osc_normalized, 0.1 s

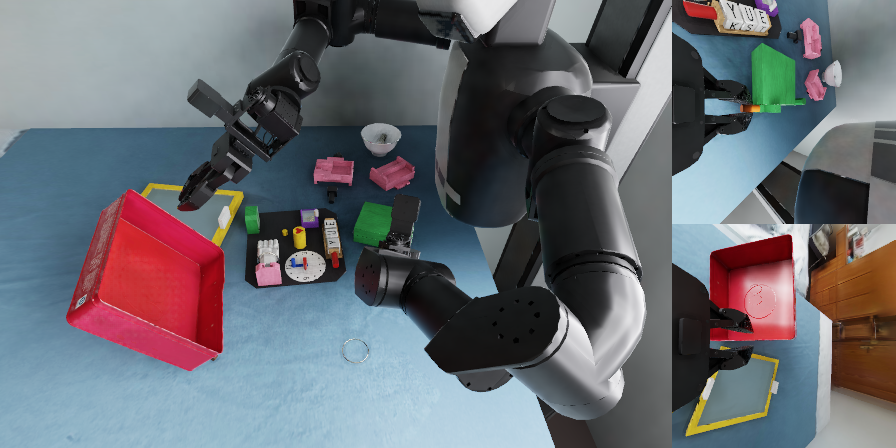R 601 85 207, 76 13 -64, 17 -99 -1, 24. L 152 54 26, -27 -74 -62, -94 34 1, 14. Camera 315 703 724, -1 -73 -68, -100 1 0

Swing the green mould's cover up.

[0.000, 0.000, 0.000, 0.000, 0.000, 0.000, 0.47, 0.015, -0.022, 0.000, 0.000, -0.002, -0.038, 1.00]
